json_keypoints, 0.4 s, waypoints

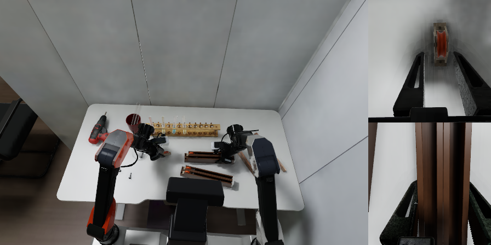R 384 -142 29, -2 50 -86, 100 5 0, 42. L 390 143 19, 18 -55 -82, -96 -30 -1, 31. Camera -92 4 1042, 56 3 -83, 8 -100 1
{"right": {"points": [386.5, -201.9, 132.5, 353.0, -143.1, 28.7, 414.9, -140.2, 28.9]}, "left": {"points": [368.6, 208.8, 117.4, 365.9, 135.7, 19.0, 414.5, 150.8, 19.6]}}

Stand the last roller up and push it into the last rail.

{"right": {"points": [387.5, -202.4, 132.5, 374.7, -142.6, 28.8, 394.7, -141.7, 28.8]}, "left": {"points": [369.1, 209.5, 116.7, 380.9, 140.4, 18.8, 400.0, 146.3, 19.0]}}
